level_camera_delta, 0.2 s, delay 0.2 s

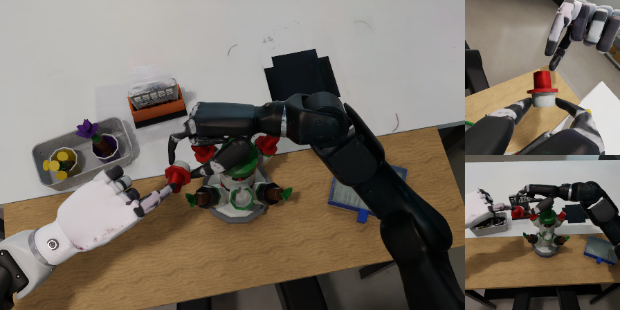R -74 735 251, -62 50 -60, -79 -43 44, 29, tips 1 93 168, 0 142 179, -12 94 122, -29 102 125, -46 105 121. L -104 711 204, 60 57 56, 65 -76 7, 45, tips -3 100 159, -3 167 162, 11 110 106, 31 106 108, 49 108 108. Camera 1005, 0 94 35, 100 0 0

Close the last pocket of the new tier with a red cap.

R500500501500500500471t500500500i500500500 L503500503502500502498t500500500i500499500r500500500
